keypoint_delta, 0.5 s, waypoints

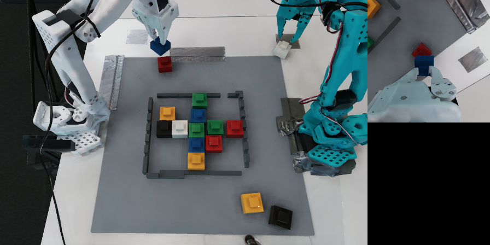R -67 374 378, 6 100 6, -75 0 67, 15. L 231 410 405, 3 100 0, -88 3 48, 21. Camera 463, -2 91 42, 100 2 0

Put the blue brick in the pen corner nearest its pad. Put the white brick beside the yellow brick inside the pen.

R500500500489500510511500490 L503523505497501502503501495
